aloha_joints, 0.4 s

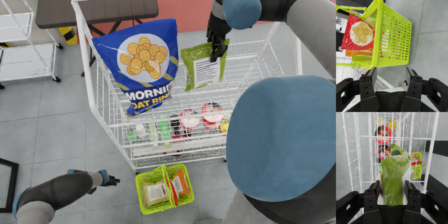R joints -192 -66 86 -104 -87 77, 629 -227 1059, -10 7 -99, -99 -2 10, 42. L joints -165 43 35 -130 -138 210, 374 301 200, -20 -82 -53, -15 56 -81, 50. Camera 152 1 1651, 42 -7 -91, -15 -99 1
[-2.877, 0.751, 0.605, -2.272, -2.413, 3.661, 0.59, -3.342, -1.153, 1.509, -1.816, -1.523, 1.352, 0.50]

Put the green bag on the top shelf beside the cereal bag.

[-2.877, 0.751, 0.605, -2.272, -2.413, 3.661, 0.59, -3.349, -1.151, 1.504, -1.821, -1.522, 1.346, 0.50]
